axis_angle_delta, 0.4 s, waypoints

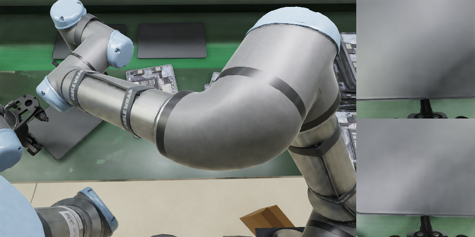R 528 226 29, 0 -1 -100, 67 74 -1, 0. L 319 411 29, 0 0 -100, -67 -74 0, 0. Camera 80 -4 747, 41 -2 -91, -2 -100 1

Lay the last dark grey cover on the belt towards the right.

right position: 0.0 -0.2 0.7; rotation: 0.73 -0.23 -0.64 0.5
left position: 0.4 -0.4 0.5; rotation: -0.16 -0.79 -0.59 0.4; gripper: 0.0
